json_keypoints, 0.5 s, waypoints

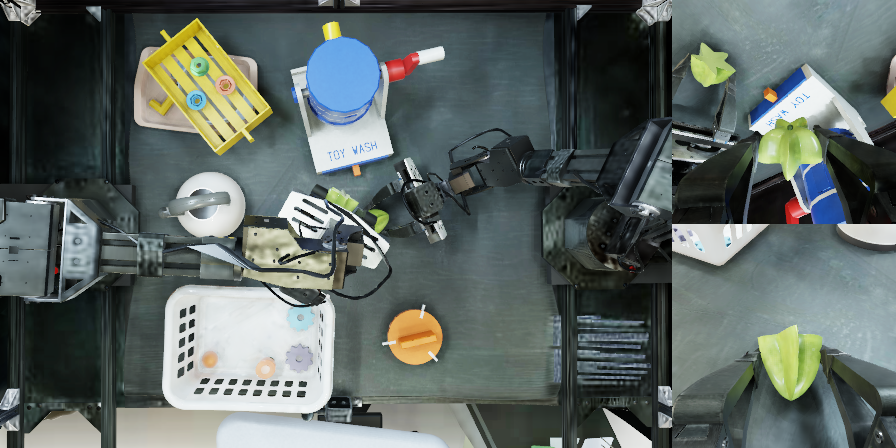R 24 -63 32, -38 83 -40, 91 42 1, 42. L 48 3 159, 33 -2 -94, 47 87 15, 41. Camera 8 16 870, 1 -1 -100, 0 -100 1
{"right": {"points": [69.6, -162.4, 80.4, -4.4, -75.8, 31.7, 51.6, -49.6, 32.3]}, "left": {"points": [8.2, 6.1, 272.1, 62.6, 30.1, 163.5, 34.0, -23.2, 154.6]}}

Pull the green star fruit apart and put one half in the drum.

{"right": {"points": [71.6, -164.0, 75.9, 17.3, -68.4, 26.7, 35.6, -60.2, 26.7]}, "left": {"points": [35.8, -32.8, 320.9, 111.3, -9.8, 230.0, 113.4, -29.7, 228.9]}}
